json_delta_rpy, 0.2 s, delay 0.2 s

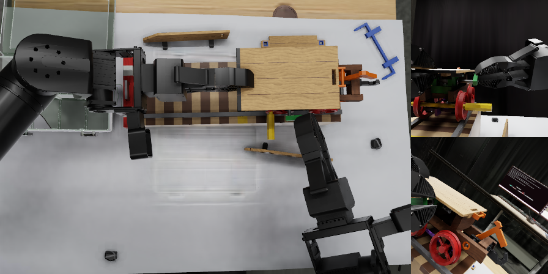R 352 -215 147, 96 23 -15, 2 -60 -80, 9. L 423 -119 143, 1 -99 12, 1 -12 -99, 4. Camera 295 -1 699, 7 -10 -99, -1 -100 9

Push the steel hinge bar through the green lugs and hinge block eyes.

{"right": {"position": {"x": 0.8, "y": -1.4, "z": -3.2}, "rotation": {"roll": 7.9, "pitch": -0.1, "yaw": 0.0}, "grip": 0.00}, "left": {"grip": 0.00}}
